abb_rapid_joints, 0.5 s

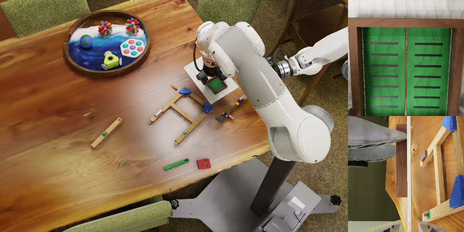R joints -36 -9 -21 -114 130 1 38, 334 -78 126, 50 85 -18, 0 -20 -98, 11. L joints -38 -87 61 -90 1 -37 -13, 433 -7 127, 0 -20 -98, 25 95 -20, 64. Camera -33 693 1204, 36 -36 -86, -71 -70 0
T_ROB_R: MoveAbsJ [-36.2,-8.8,-21.4,-114.3,130.2,1.2,37.8], vmax, fine, tool0;
T_ROB_R: g_MoveTo 11.1;
T_ROB_L: MoveAbsJ [-37.8,-87.1,61.0,-89.5,0.6,-37.0,-13.3], vmax, fine, tool0;
T_ROB_L: g_MoveTo 63.8;

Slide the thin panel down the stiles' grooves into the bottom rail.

T_ROB_R: MoveAbsJ [-36.4,-7.4,-21.6,-114.5,129.5,1.9,38.7], vmax, fine, tool0;
T_ROB_R: g_MoveTo 10.7;
T_ROB_L: g_MoveTo 23.3;
